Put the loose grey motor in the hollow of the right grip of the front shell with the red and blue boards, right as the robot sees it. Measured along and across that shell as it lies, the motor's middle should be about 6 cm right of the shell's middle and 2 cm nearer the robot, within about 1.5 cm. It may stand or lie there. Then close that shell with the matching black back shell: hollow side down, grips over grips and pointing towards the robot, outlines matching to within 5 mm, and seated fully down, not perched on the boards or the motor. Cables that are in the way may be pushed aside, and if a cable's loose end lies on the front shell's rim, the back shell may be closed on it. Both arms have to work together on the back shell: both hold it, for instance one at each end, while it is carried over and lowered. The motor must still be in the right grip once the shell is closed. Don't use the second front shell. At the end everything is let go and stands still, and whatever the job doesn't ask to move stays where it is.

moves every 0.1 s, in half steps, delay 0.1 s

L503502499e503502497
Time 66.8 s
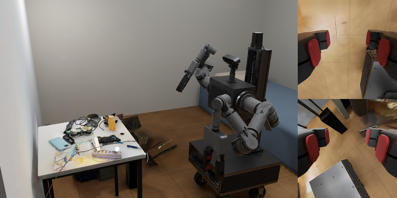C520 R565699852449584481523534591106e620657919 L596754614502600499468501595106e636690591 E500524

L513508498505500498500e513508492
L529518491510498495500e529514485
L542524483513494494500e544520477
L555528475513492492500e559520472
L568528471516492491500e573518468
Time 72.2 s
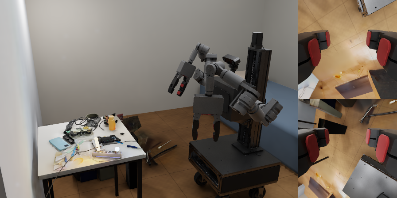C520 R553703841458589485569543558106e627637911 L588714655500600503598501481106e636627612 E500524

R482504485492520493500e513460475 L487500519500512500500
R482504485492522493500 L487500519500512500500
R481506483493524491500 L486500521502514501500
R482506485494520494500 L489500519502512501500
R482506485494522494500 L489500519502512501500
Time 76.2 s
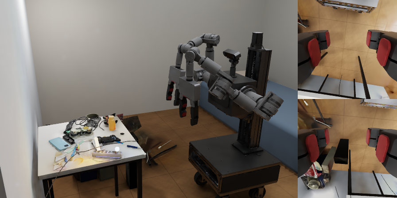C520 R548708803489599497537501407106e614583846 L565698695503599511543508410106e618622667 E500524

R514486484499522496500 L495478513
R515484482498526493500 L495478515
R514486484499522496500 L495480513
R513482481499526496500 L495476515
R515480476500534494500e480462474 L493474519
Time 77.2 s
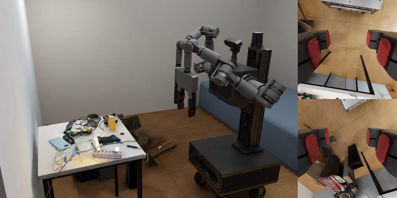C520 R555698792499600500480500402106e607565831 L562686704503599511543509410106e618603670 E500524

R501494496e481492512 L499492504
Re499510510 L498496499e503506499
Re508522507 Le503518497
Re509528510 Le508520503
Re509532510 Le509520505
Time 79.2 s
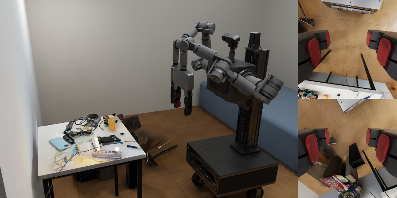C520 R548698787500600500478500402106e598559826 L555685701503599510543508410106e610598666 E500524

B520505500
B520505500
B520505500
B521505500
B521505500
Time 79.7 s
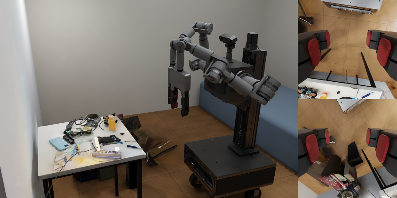C520 R543698784500600500478500402106e592559822 L549685698503599511543508410106e605598663 E500524

B521505500
B520505500
B520505500
B520505500
B520505500
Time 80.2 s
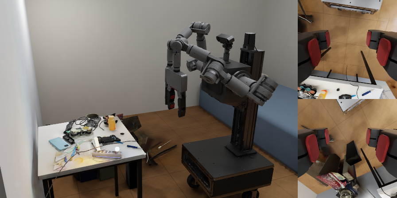C520 R537698781500600500478500402106e587559819 L544685695503599511543508410106e599598659 E500524

B520505500
B520505500
B520505500
B520505500
B520505500
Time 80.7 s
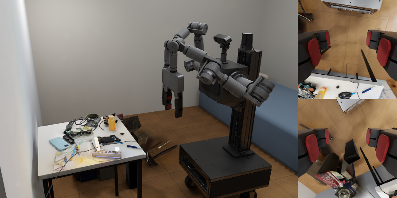C520 R532698778500600500478500402106e581559816 L538685692503599511543508410106e594598656 E500524

B520505500
B521505500
B521505500
B521505500
B520505500
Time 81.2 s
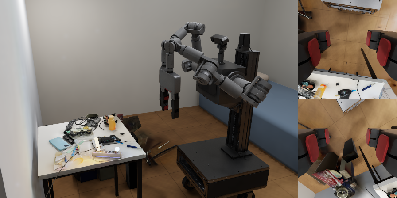C520 R526698775500600500478500402106e576559813 L533685688503599511543508410106e588598653 E500524

B520505500
B520505500
B520505500
B520505500
B520504500
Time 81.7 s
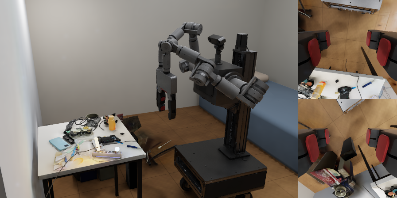C520 R521698771500600500478500402106e570559810 L527685685503599510543508410106e583598650 E500524

B520504500
B520505500
B520505500
B520505500
B521505500
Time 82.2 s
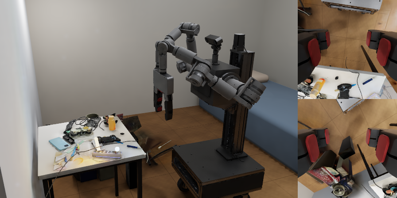C520 R515698768500600500478500402106e565559807 L522685682503599510543508410106e577598647 E500524

B521505500
B521505500
B520505500
B520505500
B520505500
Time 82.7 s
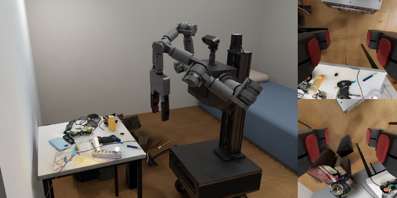C520 R509698765500600500478500402106e559559803 L516685679503599510543508410106e572598643 E500524

B520505500
B520505500
B520505500
B520505500
B520505500
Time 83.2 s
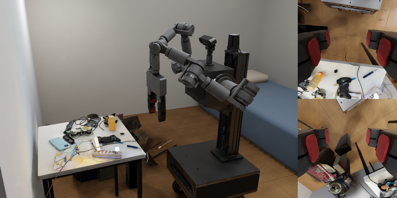C520 R504698762500600500478500402106e554559800 L511685676503599510543508410106e566598640 E500524

B520505500
B520505500
B520505500
B521505500
B521505500
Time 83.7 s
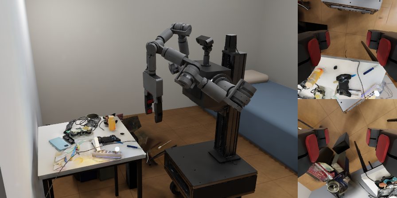C520 R499698759500600500478500402106e548559797 L505685672503599510543508410106e561598637 E500524

B521505500
B520505500
B520505500
B520505500
B520505500
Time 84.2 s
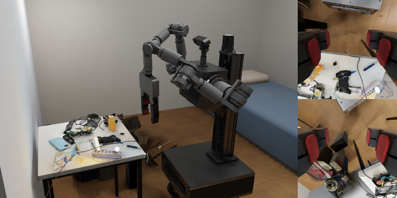C520 R493698755500600500478500402106e542559794 L500685669503599510543508410106e555598634 E500524

B520505500
B520505500
B520505500
B520505500
B520505500
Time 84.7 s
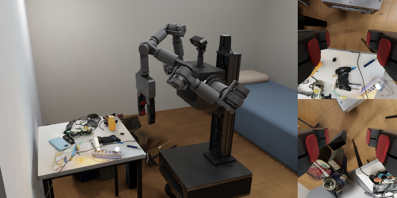C520 R487698752500600500478500402106e537559790 L494685666503599510543508410106e550598631 E500524

B520505500
B521505500
B521505500
B521505500
B520505500
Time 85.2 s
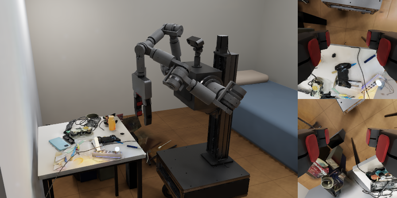C520 R482698749500600500478500402106e531559787 L489685663503599510543508410106e544598627 E500524

B520504500
B520504500
B520505500
B520505500
B520505500
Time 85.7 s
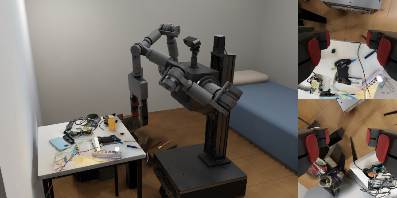C520 R476698746500600500478500402106e526559784 L483685660503599510543508410106e538598624 E500524

B520505500
B520505500
B520505500
B520505500
B521505500
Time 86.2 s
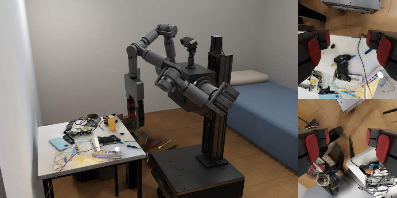C520 R471698743500600500478500402106e520559781 L478685656503599511543508410106e533598621 E500524

B521505500
B521505500
B520505500
B520505500
B520505500
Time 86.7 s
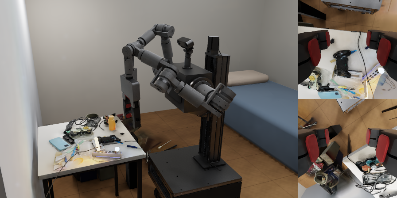C520 R465698739500600500478500402106e515559778 L472685653503599511543508410106e527598618 E500524

B520505500
B520505500
B520505500
B520505500
B520505500
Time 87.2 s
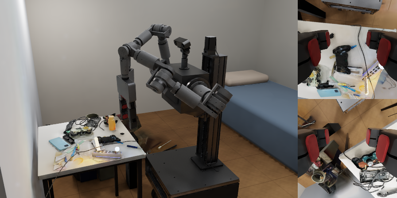C520 R460698736500600500478500402106e509559774 L467685650503599511543508410106e522598615 E500524

B520505500
B520505500
B521505500
B521505500
B521505500
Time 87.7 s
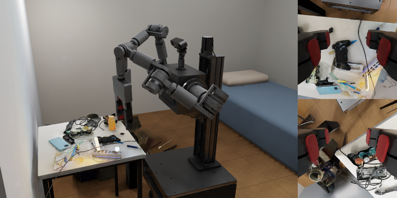C520 R454698733500600500478500402106e504559771 L461685647503599511543508410106e516598611 E500524

B520505500
B520505500
B520505500
B520505500
B520505500
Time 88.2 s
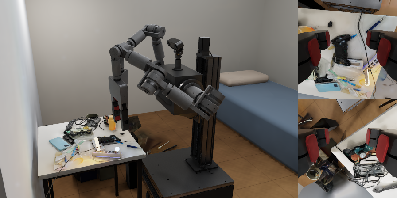C520 R449698730500600500478500402106e498559768 L455685644503599511543508410106e511598608 E500524

B520505500
B520505500
B515504500
B511503500
B506502500
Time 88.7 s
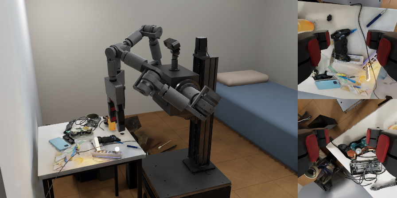C520 R444698727500600500478500402106e494559765 L451685641503599510543508410106e506598606 E500524

hold
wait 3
B507501500
B511500500
B516499500
B519499500
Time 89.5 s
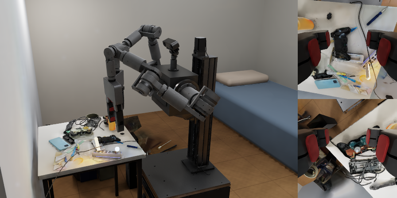C520 R442698726500600500478500402106e491559764 L449685640503599510543508410106e504598605 E500524

B520498500
B520498500
B520497500
B520497500
B520496500
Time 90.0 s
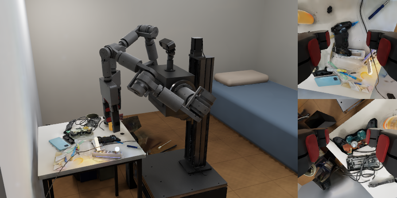C520 R436698724500600500478500402106e486559763 L443685638503599510543508410106e498598603 E500524

B520496500
B520496500
B520496500
B520496500
B520496500
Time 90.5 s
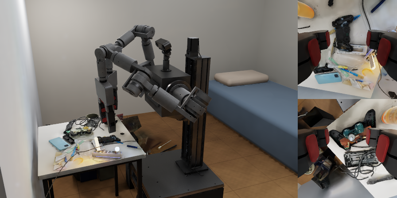C520 R430698723500600500478500402106e479559761 L437685637503599510543508410106e492598602 E500524

B521497500
B521497500
B516497500
B511498500
B506498500
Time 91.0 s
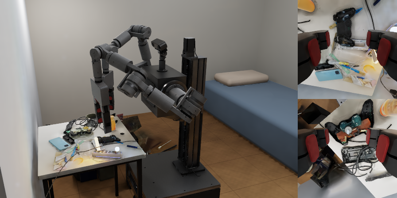C520 R424698722500600500478500402106e474559760 L431685636503599510543508410106e487598600 E500524

hold
hold
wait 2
R503506497500490500466
R505512498500480500466
R505514498499476502500
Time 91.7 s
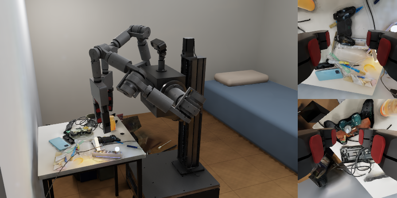C520 R424699722500600501485501401060e472559760 L431685636503599510543508410106e486598600 E500524

R505514498501476503509e479500522
R503516497502486501500e472502520
R499518497500498500494
R499520502
R500512500500500500510
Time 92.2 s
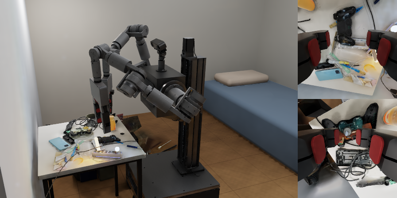C520 R425704721500600501496501400071e468560763 L431685636503599510543508410106e486598600 E500524

R500510500e483502511
R500512500500500500494e478502514
R500510500
R498510499500500500507
R500508500
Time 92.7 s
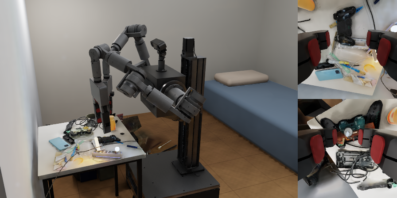C520 R425707721500600501496501400065e465560764 L431685636503599510543508410106e486598600 E500524

R500506500500500500490
R500506500e485502512
R500502500500500500461e487502512
R500500500500500500460
R500500500500500500493
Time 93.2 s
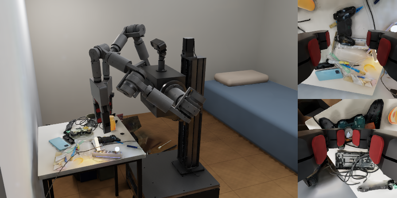C520 R425708721500600501496501400002e463561765 L431685636503599510543508410106e486598600 E500524

hold
hold
hold
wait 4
R500492500
R500482500
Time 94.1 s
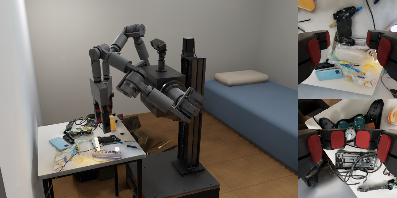C520 R425708722500600501496501400002e464561765 L431685636503599510543508410106e486598600 E500524

R500476500
R500474500
R500484500
R500494500e497500509
hold
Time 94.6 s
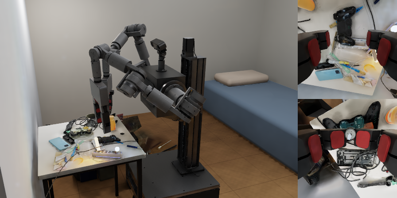C520 R425703721500600501496501400002e465560767 L431685636503599510543508410106e486598600 E500524

hold
hold
hold
R500500513500492500499
R500500523500484500499
R501500526500482500499
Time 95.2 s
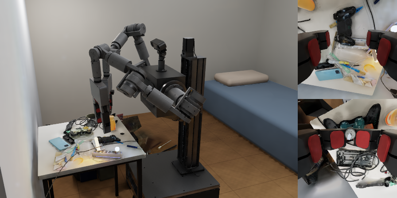C520 R426703724500600501502501400002e464560769 L431685636503599510543508410106e486598600 E500524

R501498526498482499499
R500498517498488499499
R500500517500490500499
R500502523500486500499
R499500515500490500499
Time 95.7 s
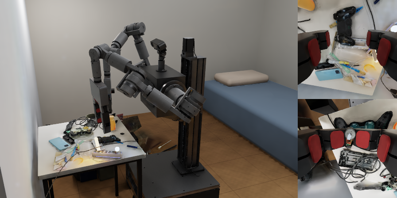C520 R426704730500600501515501401002e463560776 L431685636503599510543508410106e486598600 E500524

R500506513500488500499
R500516517500482500499
R500518511500482500499
R499518502500482500499
R498514499500490500499
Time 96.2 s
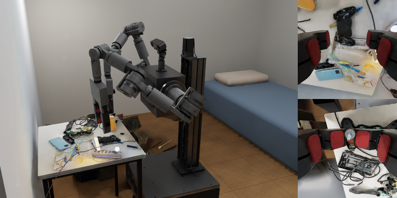C520 R426707733500600501529501404002e462561779 L431685636503599510543508410106e486598600 E500524

R500510500
R500504500500500500540
R500500500500500500540
R501496498498500499540e512496496
R500496500500500500513e512494496
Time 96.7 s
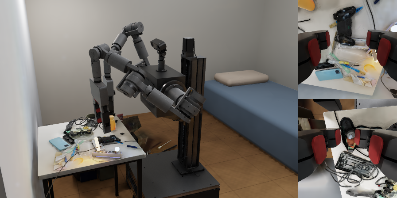C520 R426708733501600501531500405050e461561779 L431685636503599510543508410106e486598600 E500524

R500492500500500500520
R498488499499500502518
R500478500500500500537
R500468500500500500537
R500456500500500500509
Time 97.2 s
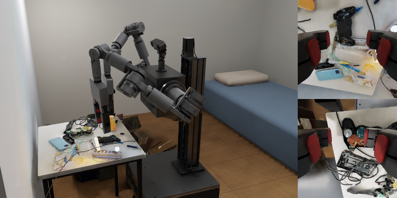C520 R426704733500600501530501405106e463560779 L431685636503599510543508410106e486598600 E500524

R502448501
R502470501
R500492500
hold
hold
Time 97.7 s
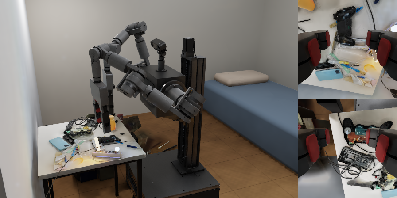C520 R425697733500600501530501405106e465560782 L431685636503599510543508410106e486598600 E500524

R501506490496500499500
R504510478494504498500
R502508482494504498500
R502508484494504498500
R504510478494504500500
R503508480
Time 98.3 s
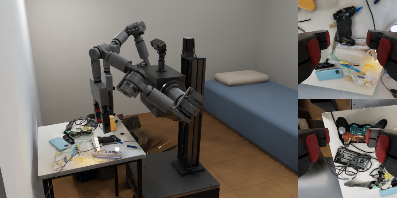C520 R426700727501600495527495404106e464560782 L431685636503599510543508410106e486598600 E500524

R502512484494504498500
R502518482491506497500
R502512488494504498500
R501508492
R501512492
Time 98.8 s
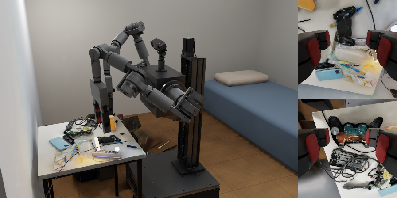C520 R427703724502600490525490404106e462561782 L431685636503599510543508410106e486598600 E500524

R501508492
R502502494
R503500492
R501500492
R500500494
